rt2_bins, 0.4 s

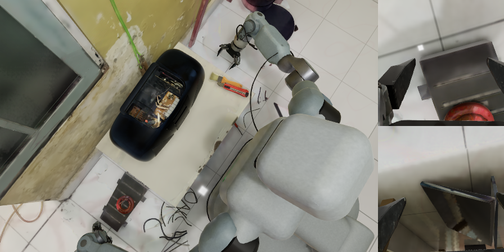R 403 -467 117, 15 46 -88, -98 21 -5, 101. L 368 627 91, 8 9 -99, 97 -25 6, 79. Camera 196 141 1442, 11 -15 -98, -80 -59 0

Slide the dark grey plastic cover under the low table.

0 128 128 128 128 128 128 0 134 134 125 125 129 140 55
